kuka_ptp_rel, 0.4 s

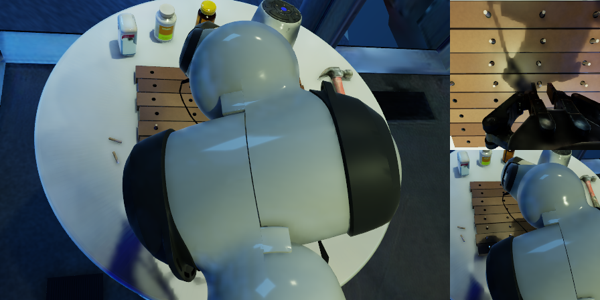R joints 30 42 -35 -107 34 135 -26, 630 -38 57, 0 0 -100, -4 100 0, 26. Camera 105 192 850, 48 -22 -85, -6 -98 21

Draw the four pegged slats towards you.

PTP_REL {A1 -0.29, A2 1.01, A3 0.45, A4 0.18, A5 0.82, A6 0.69, A7 -0.51}
GRIP(26.7)
